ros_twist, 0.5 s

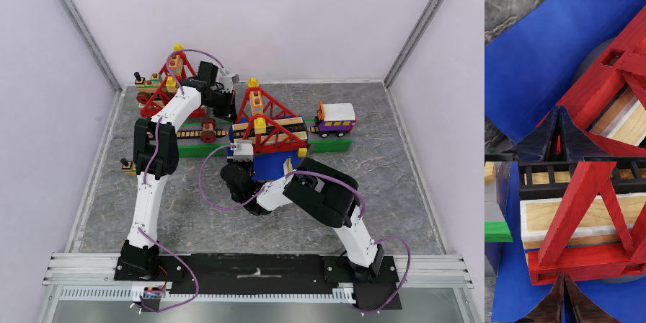R 361 34 56, 99 0 -17, 0 -100 0, 0. L 516 59 59, 27 -63 -73, -48 -74 47, 0. Camera -110 4 850, 49 3 -87, 1 -100 -3

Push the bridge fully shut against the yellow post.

right_twist: {linear: {x: -0.002, y: 0.000, z: -0.003}, angular: {x: 0.00, y: 0.00, z: 0.00}}
right_gripper: {position: 0.000}
left_twist: {linear: {x: -0.002, y: 0.005, z: 0.007}, angular: {x: 0.00, y: 0.00, z: 0.00}}
left_gripper: {position: 0.000}
